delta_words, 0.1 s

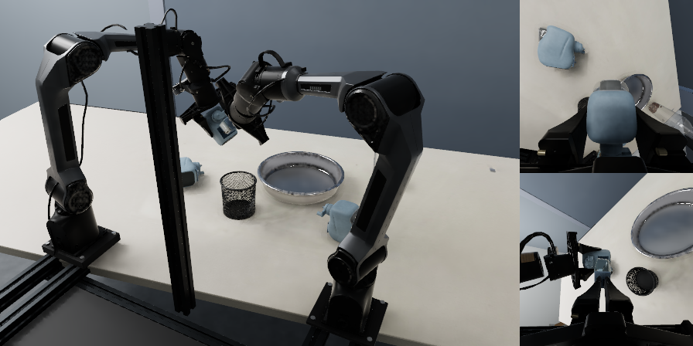R -55 397 925, -25 59 77, 59 72 -36, 3. L -107 457 1031, 31 93 19, 77 -36 53, 60. Camera 649, 0 50 86, 100 0 0

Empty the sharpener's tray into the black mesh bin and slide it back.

R right 1 near 2 tipaway 0 close 3 L right 0 close 41
